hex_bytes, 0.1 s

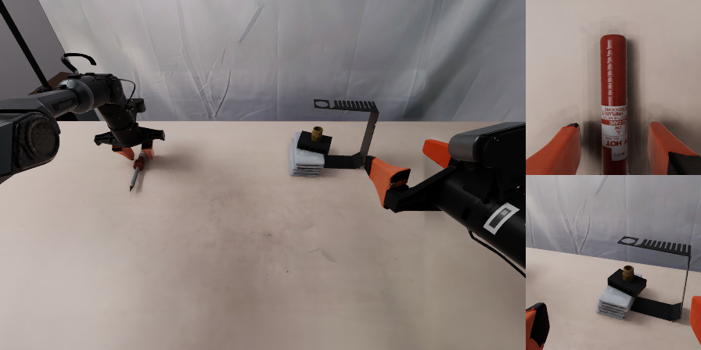R 199 246 282, -31 21 93, 95 0 32, 99. L -336 471 558, -3 97 25, 99 0 12, 46. Camera 493, 0 71 71, 100 0 0

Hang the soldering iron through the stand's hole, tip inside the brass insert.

8008008008008008000008028007FB8008008008B3
